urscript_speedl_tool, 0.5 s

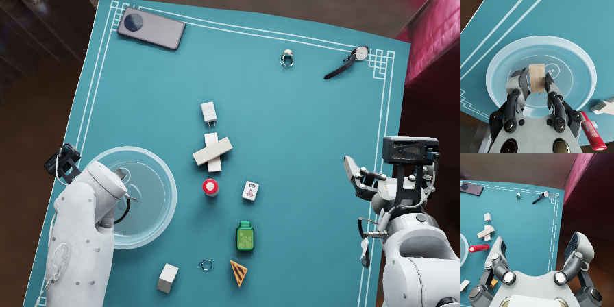R 261 683 107, 2 61 80, 100 0 -2, 121. L -273 913 78, -17 97 16, 69 0 73, 29. Camera 948, 0 99 16, 100 0 0

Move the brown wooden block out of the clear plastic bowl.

speedl(in_tool([0.000, 0.000, 0.000, 0.00, 0.00, 0.00]), a=5) # right
rq_move(0) # right
speedl(in_tool([-0.009, -0.122, -0.091, -0.02, 0.00, 0.10]), a=5) # left
rq_move(236) # left
